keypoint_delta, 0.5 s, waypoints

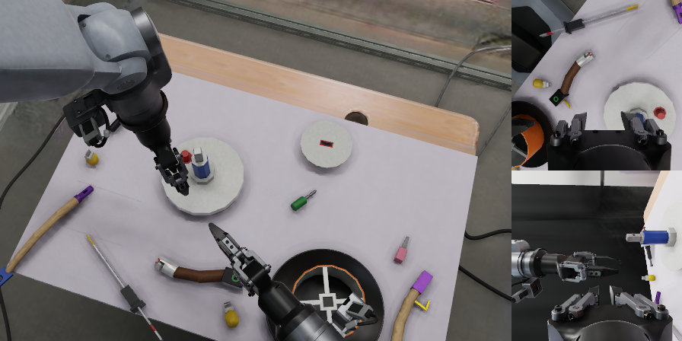R -63 784 233, -66 1 75, 2 100 0, 16. L -125 812 326, 16 97 -18, -44 23 87, 52. Camera 983, 0 92 39, 100 0 0

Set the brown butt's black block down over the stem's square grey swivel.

R500500500500495500500504500 L480523479503501466568480530
